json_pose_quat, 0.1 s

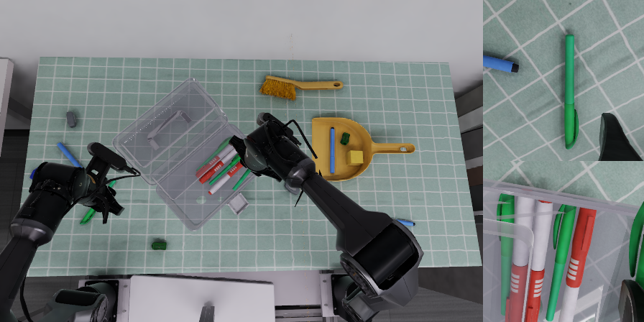R 304 -67 98, 0 2 -100, -63 -78 -2, 11. L 230 280 114, 0 4 -100, -56 -83 -4, 23. Camera 147 12 868, 21 -6 -98, -1 -100 6
{"right": {"position": [0.304, -0.067, 0.098], "rotation": [0.010, -0.943, 0.332, 0.004], "gripper": 0.011}, "left": {"position": [0.230, 0.280, 0.114], "rotation": [0.020, -0.955, 0.295, 0.005], "gripper": 0.023}}

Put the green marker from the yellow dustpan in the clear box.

{"right": {"position": [0.298, -0.052, 0.100], "rotation": [0.006, -0.932, 0.363, 0.001], "gripper": 0.000}, "left": {"position": [0.226, 0.299, 0.101], "rotation": [0.008, -0.956, 0.292, 0.002]}}
